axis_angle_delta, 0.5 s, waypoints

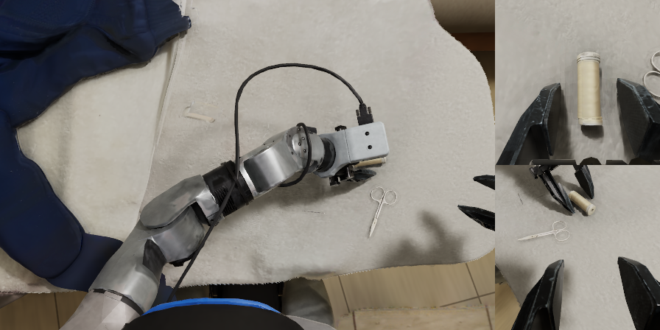R 196 -320 152, 47 58 -67, 80 -60 3, 39. L 276 -211 53, 7 -78 -62, -100 -9 -1, 40. Camera 100 -14 710, 25 -1 -97, -3 -100 0

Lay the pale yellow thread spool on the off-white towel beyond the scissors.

right position: 0.0 0.0 0.0; rotation: -0.47 0.44 0.76 0.8; gripper: 4.0
left position: 0.0 0.8 1.6; rotation: -0.45 0.01 0.89 0.1; gripper: 4.2
